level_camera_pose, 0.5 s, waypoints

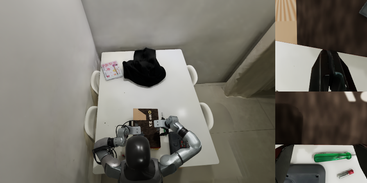R 169 1062 368, -35 94 0, 0 0 100, 81. L -33 1062 379, 33 82 48, 3 50 -87, 0. Camera 1164, 0 84 54, 100 -1 0
R542766342465594500500500600081 L492765345533582548503550413000

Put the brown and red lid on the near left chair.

R539758341463593498495500600082 L494757343535581546498550413000
